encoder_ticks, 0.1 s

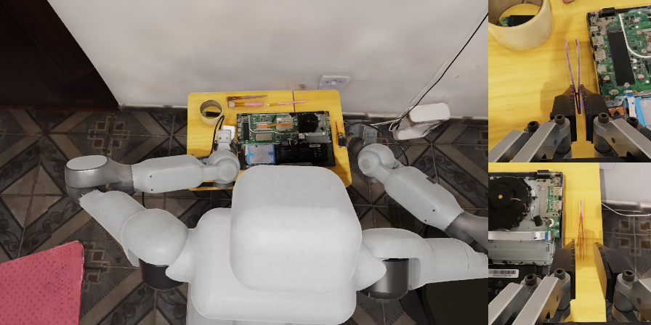R joints -46 23 -18 112 87 -25 37, 469 -280 75, 57 6 -82, 9 -100 0, 20. L joints 15 -44 61 -116 -98 2 -70, 434 129 65, 57 1 -82, 2 -100 -1, 5. Camera -36 53 1285, 30 1 -95, 5 -100 0
1520,2308,1842,3326,3040,1760,2473,20,2220,1551,2738,725,931,2075,1253,5

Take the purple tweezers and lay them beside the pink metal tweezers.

1526,2298,1842,3329,3031,1746,2445,26,2217,1561,2739,719,939,2088,1273,0
